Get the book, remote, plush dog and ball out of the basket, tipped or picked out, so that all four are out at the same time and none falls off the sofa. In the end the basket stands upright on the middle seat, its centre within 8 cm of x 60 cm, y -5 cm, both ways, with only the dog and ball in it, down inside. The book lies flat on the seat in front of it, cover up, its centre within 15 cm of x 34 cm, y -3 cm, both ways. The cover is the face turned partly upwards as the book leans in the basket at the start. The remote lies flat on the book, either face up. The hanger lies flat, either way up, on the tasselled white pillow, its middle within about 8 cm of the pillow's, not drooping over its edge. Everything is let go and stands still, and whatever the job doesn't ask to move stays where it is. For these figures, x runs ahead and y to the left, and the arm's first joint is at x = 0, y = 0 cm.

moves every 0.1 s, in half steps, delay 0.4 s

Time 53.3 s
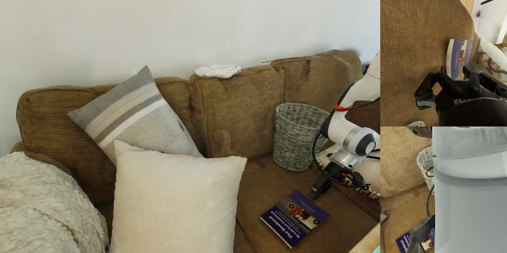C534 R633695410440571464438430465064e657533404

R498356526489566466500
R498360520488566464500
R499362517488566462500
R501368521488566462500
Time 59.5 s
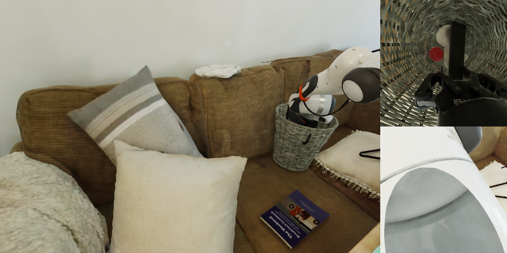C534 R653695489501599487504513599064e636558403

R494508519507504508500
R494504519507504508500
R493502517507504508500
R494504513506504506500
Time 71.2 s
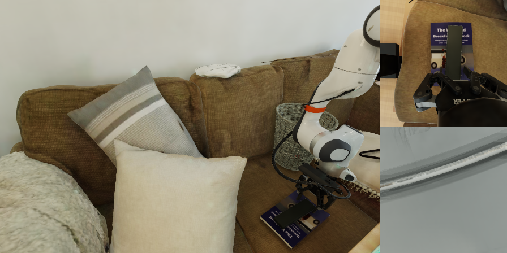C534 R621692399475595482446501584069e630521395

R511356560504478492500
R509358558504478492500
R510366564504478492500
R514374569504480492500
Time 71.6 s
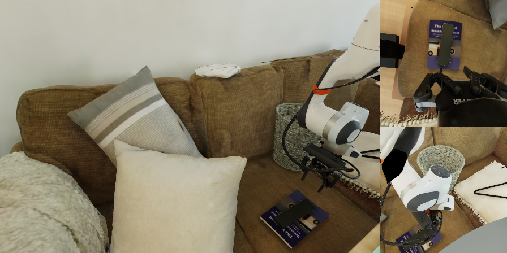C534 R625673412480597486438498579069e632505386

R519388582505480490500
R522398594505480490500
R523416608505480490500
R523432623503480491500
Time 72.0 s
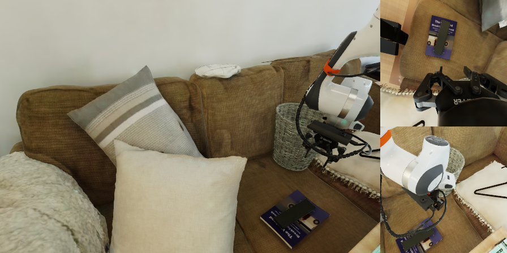C534 R628654425485598489428497569069e632492374

R528452636503480491500
R531470646503480489500
R535492653502480487500
R541512657502480487500
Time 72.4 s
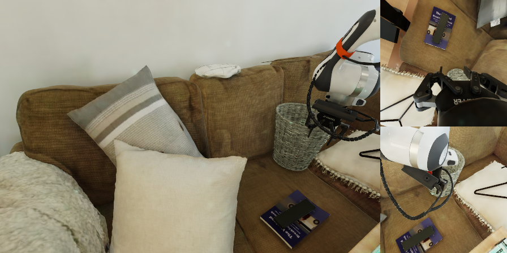C534 R632639439489599493420495560069e635487369

R543526658499480485500
R543532656499480485500
R535534646500480487500
R530532636500480487500
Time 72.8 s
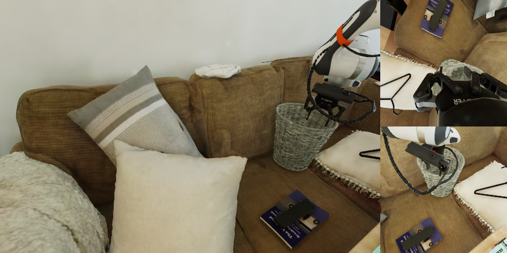C534 R636632460492600498416494554069e636490373

R520530613499482490500
R513528597497484490500
R505524572496488493500
R501522554496490493500
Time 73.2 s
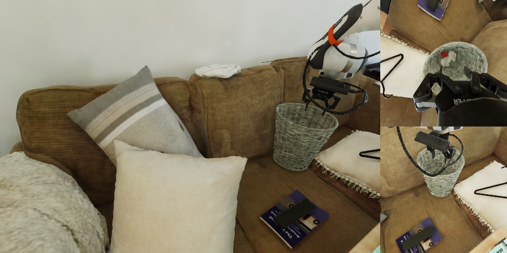C534 R643633480496600501412496547069e635499382

R497520535496492493500
R493518523494492496500
R492518513494494496500
R492516509494494496500
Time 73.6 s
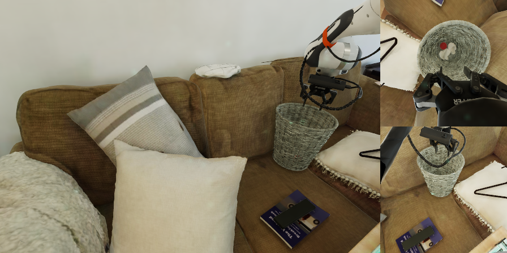C534 R646635491498600502410497544069e636506388

R492516507494494496500
R492514507494494496500
R492514507494494496500
R492514507494494496500
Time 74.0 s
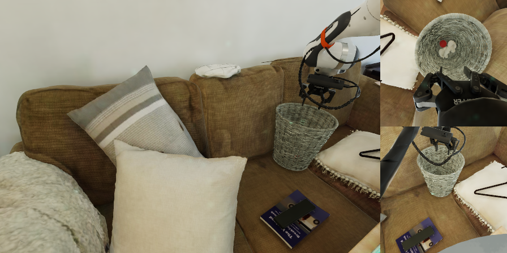C534 R646635493498600502410497543069e636508390

R493516504494494496500
R493516504494494496500
R494514506494496496500
R496512506495498497500
R496510506
R496508506
R495508504
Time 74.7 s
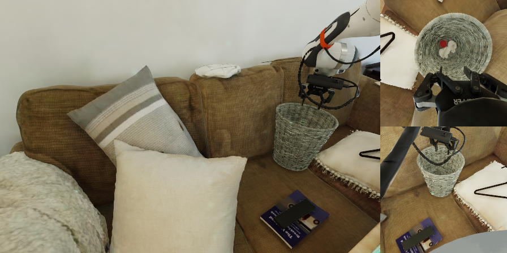C534 R646636493499600501409498542069e636508390

R495508504
R493508504
R493508504
R493508504
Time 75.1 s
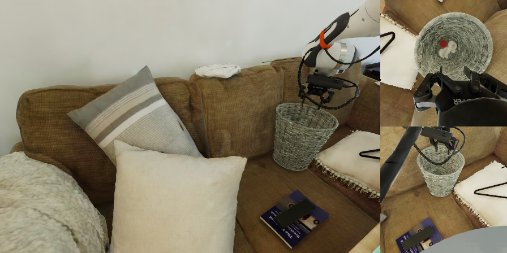C534 R646636493499600501409498542069e636509391

R494510502
R494510502
R495508504
R497508503
R497506503
R499506503
R499504503
R497510499497512497500
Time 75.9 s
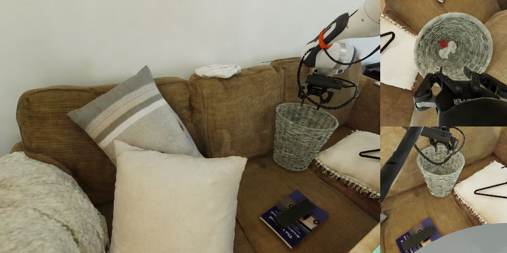C534 R646636493499600500409499541069e636509391

R498516494496526495500
R498526488493550492500
R496534482491568490500
R497542478487590487500
R496546476486606483500
R496550476486616483500
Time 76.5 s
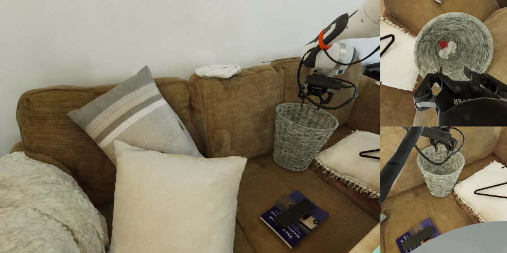C534 R646638492499600499413499550069e635510391

R496552476486620482500
R497552478486622482500
R497550478486622482500
R498550480486622482500
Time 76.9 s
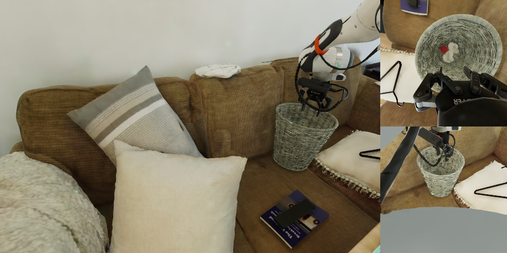C534 R646644487501600491446508584069e632514393

R498548480486624482500
R498548480486624482500
R495548478486624482500
R495548478486620482500
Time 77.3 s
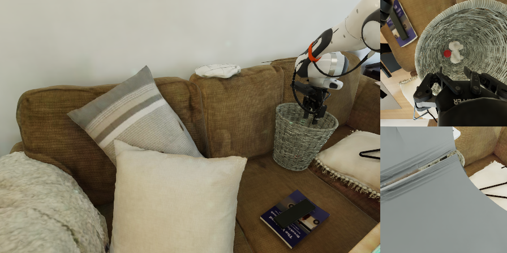C534 R646651482500598482505518598069e629521395

R495548478486618482500
R494566483488608483500
R496584487489596485500
R496606495492570488500
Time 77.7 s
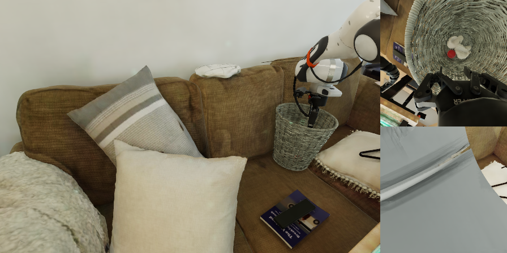C534 R646659477493597476562523575069e628527397

R499624504495548491500
R497632516498528494500
R497636522501516496500
R494624527503510497500
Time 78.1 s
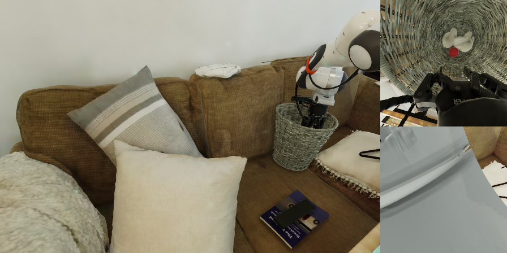C534 R646669473487596474591522535069e628534399

R494612527505506496500
R492590526506506498500
R488574523506506498500
R487562519504504499500
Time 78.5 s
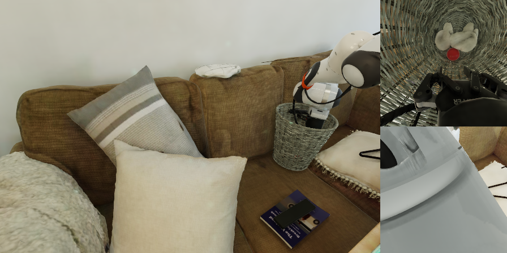C534 R646687471486595473594521525069e630546401

R486556515504504499500
R487550513504504499500
R489546512504506499500
R492532513506506498500
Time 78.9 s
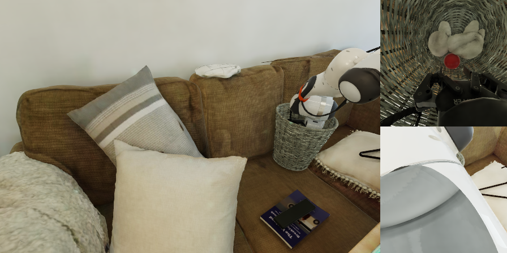C534 R646699472486595473595521525069e632557402

R494522513506506498500
R494514513504504499500
R496510512e509508501
R496508512
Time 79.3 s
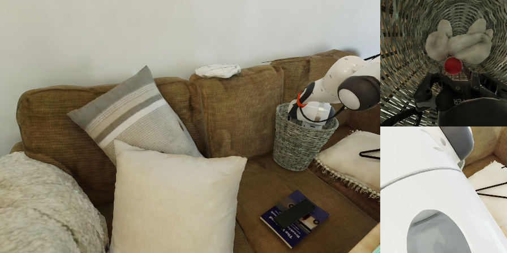C534 R645705471486595473595521525069e633562402

R497508511
R499506511
R499506509503504495500
R498506507503502495460
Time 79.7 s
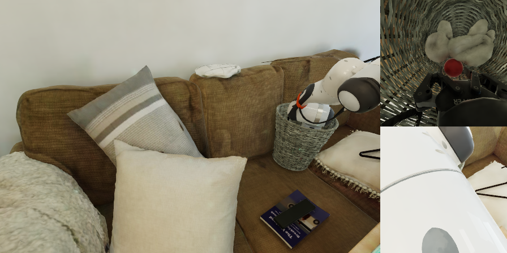C534 R644706472485595474595521525069e634563402

R498506507503502495460
R498506507503502495460
R500506506503502495460
R500506506503502495460
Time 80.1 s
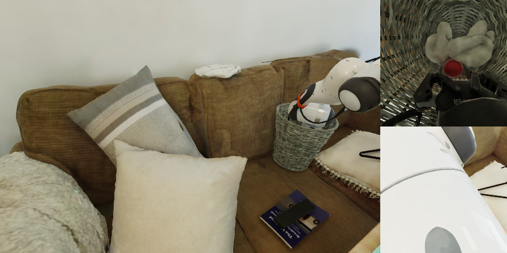C534 R644706472485595474595522524066e635563402

R500506506503502495460
R500506506501502496460
R500506506
R499506504
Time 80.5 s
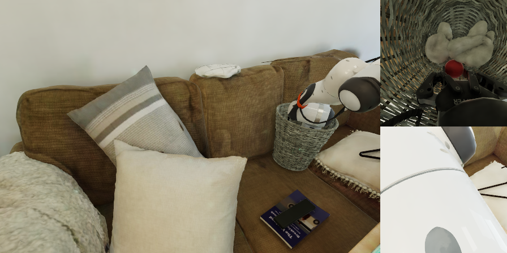C534 R644706472485595475595522524054e635563402

R499506504
R500506506
R500506506
R500506506
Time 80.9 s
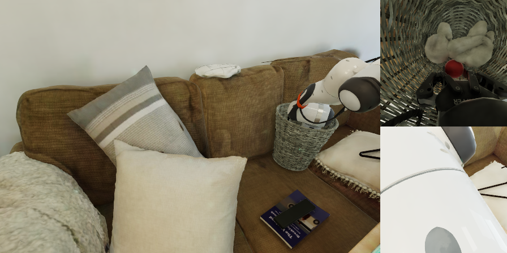C534 R644706472485596474595521524054e635563402

R499506504
R499506504
R499506504
R499506504
R499506504
R499506504
R499506504
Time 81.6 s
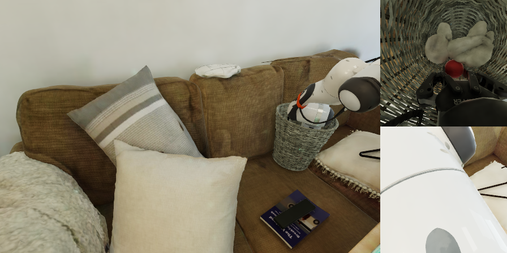C534 R644706473485596474595521524054e635563402

R501506502
R501506502
R500506500
R500506500
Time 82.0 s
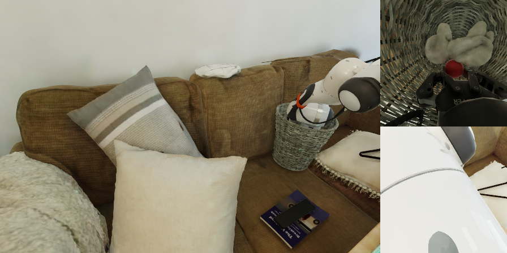C534 R644706473486596475595520523054e635563402

R501484504
R500462506
R500430506
R499400504
R502360499
R503330491
R499310477496496499490
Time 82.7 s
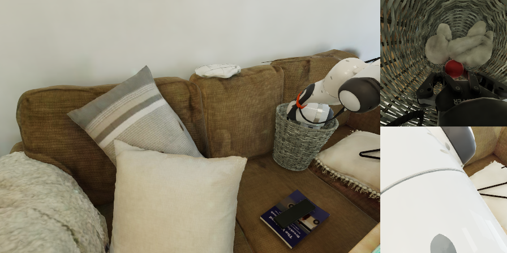C534 R644705474486596476595520524054e634561403

R494302470494490502490
R490302463497482503490
R489304459497474505490
R489308455497466505490e483338447
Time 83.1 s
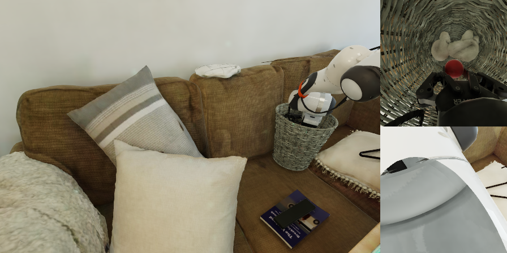C534 R645688480487597479595518524054e632550402

R489310453498460507490e489344440
R484316438501450508490
R483320421503442510490
R477352383503434510490
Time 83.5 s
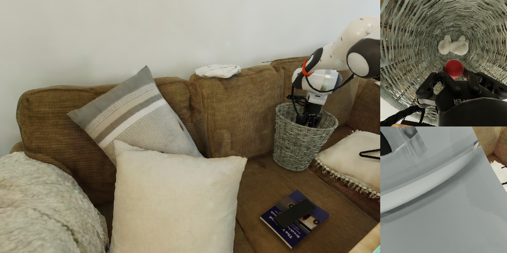C534 R644662483491597479593516534054e629532398

R472380351504428511490
R472426318506424511490
R473462296508422512490
R475500283508422512490
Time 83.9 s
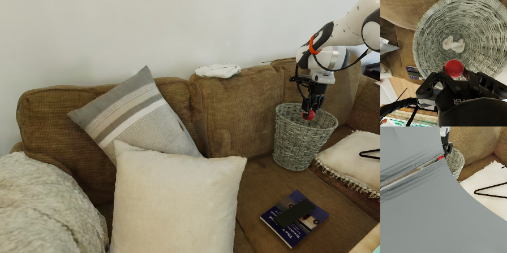C534 R642638481496598481580514558054e628514390

R478524280506422513490
R483556295506426511490
R483580314506428511490
R489604344506434511490
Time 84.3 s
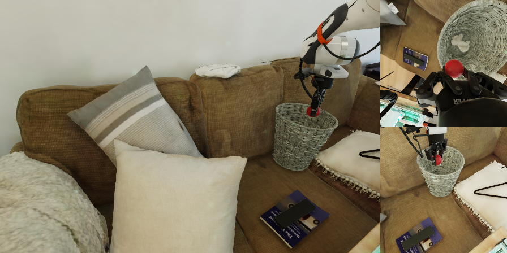C534 R638631464502599487553510584054e626498377

R493620370506440511490
R503634400505448509490
R514644426504454505490
R519654441503458503490
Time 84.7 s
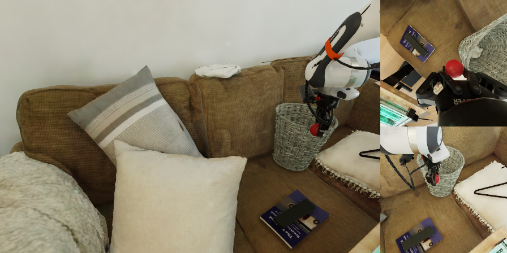C534 R634643441503600493519507598054e626492371

R519660450501462502490
R516652459501466502490
R516642465501470502490
R517622474501476502490
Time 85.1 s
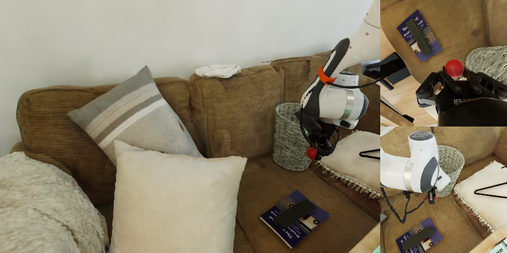C534 R632663430501600498493502600054e627500379

R515606476500480500490
R515592480497486499490
R515584482497488499490
R515568482497492499490
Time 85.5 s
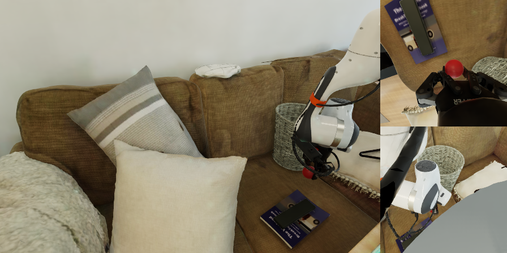C534 R632684426500600500479499598054e633516393

R517554482497492497490
R519534481495494497490
R519516481495492497490
R519506481497492497490
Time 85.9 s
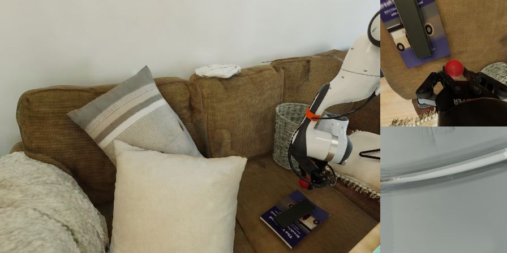C534 R632697426499600501476498597054e636528400

R520500479497492497490
R522498476495492497490
R521498474495492497490
R523498474495494497517
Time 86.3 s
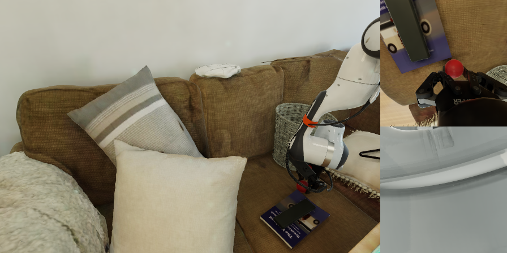C534 R631701427499600502476498597054e636534402

R523500474495494497517
R523500474495494497517
R523500474495494497512
R521500474495492497500
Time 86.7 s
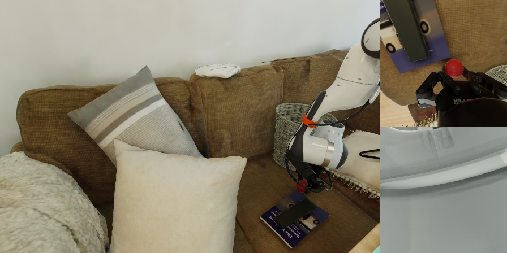C534 R631701427499600502475498597054e637534402

R521500474495492497500
R521500474495492497500
R523500474495494497500
R523500474495494497500
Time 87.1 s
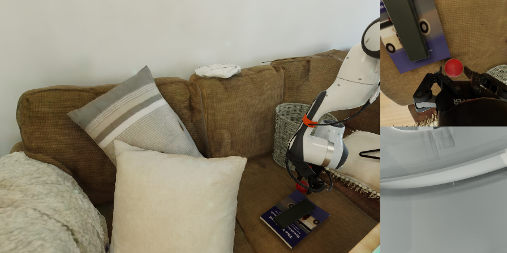C534 R631701427499600502476498597071e637534402

R521498474495494497500
R517496475495494497500
R515496476495496497500
R515496476495496497500
R515496476495496497500
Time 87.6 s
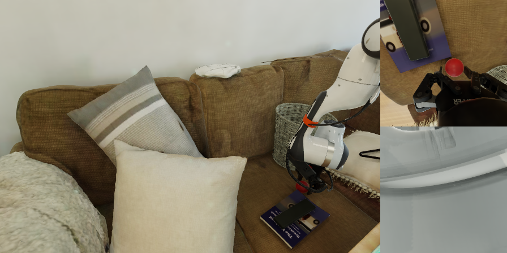C534 R632701427499600502475498597071e637534402

R515496476495496497500
R515496476495496497500
R515496476495496497500
R514496479495496497500
R514494485
R510494492
R508492498
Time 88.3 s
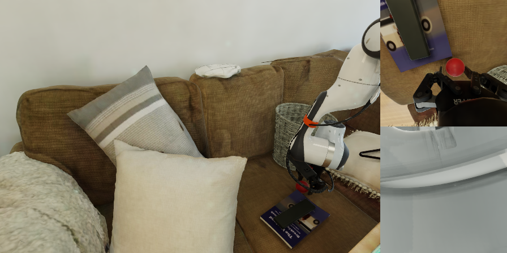C534 R632702426499600501474499596071e637534402

R508492498
R508492498
R508492498
R508492498
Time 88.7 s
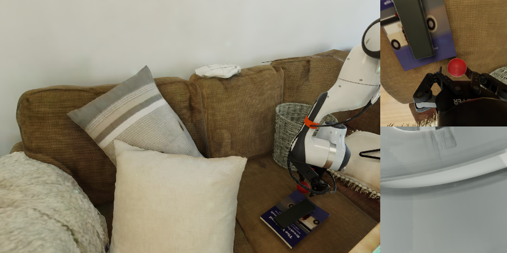C534 R633702424499600500473500596071e637534402

R508492498
R506492498
R502492499
R499492498
R497494499
R497496499
R497496499
hold
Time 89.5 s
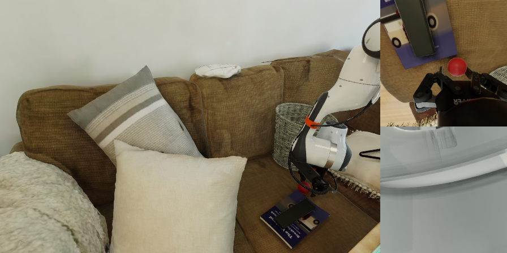C534 R634701424500600500472500596071e637534402

hold
hold
hold
hold
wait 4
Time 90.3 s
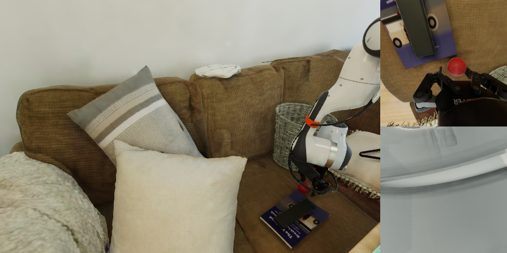C534 R634701424500600499473501596071e637533402

hold
hold
hold
R500480500
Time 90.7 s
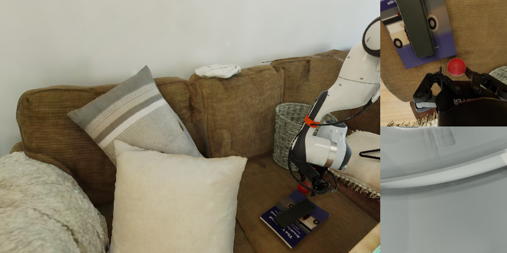C534 R634701424500600499472501596071e637532401

R500460500
R501422502500502500508
R500390506500502500508
R499360509500502500506
R497340511
R497332511500506500500
R499328509500508500500
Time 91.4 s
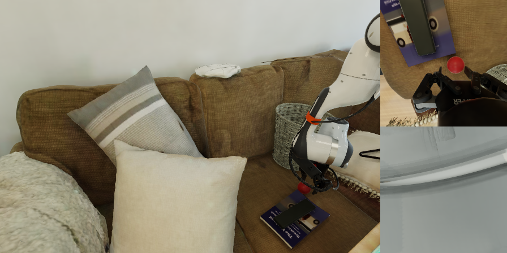C534 R635694424500600499473501596079e636525398

R499330509500508500500
R499334511500508500500
R504342524500508500500
R509350539502508499500
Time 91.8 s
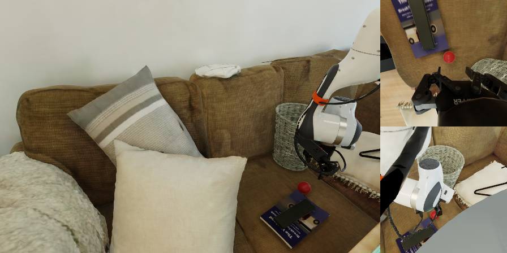C534 R635672428500600499473501596079e632507387

R515368566502508499500
R521386590502508499500
R527418620502508499500
R531444646501506497500
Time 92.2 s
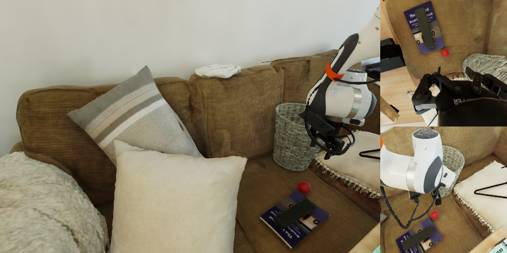C534 R635649432500600499475501597079e631491371

R536478663503506495500
R541504672501504491500
R547528676501504489500
R545544677499502490500
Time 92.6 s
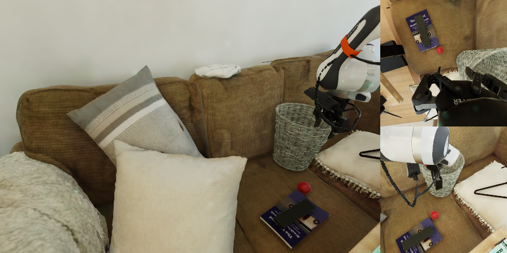C534 R637633444497600499478500598079e634485365

R537550665499500492500
R531552654500500494500
R525550633
R519544616
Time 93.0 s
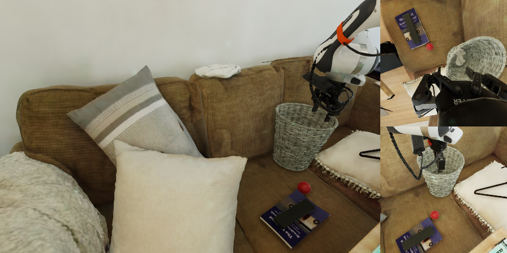C534 R642629465497600500482500598079e634491373

R511540591
R507534573
R503530554
R502528539
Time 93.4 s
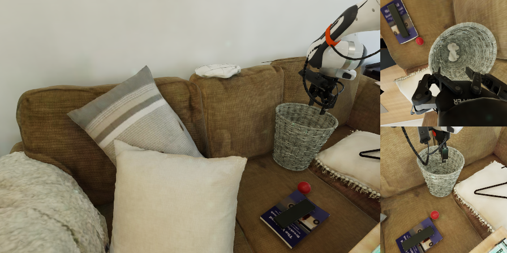C534 R646633482499600499482501598079e633501383

R501526529
R502524525
R501522523
R501522523
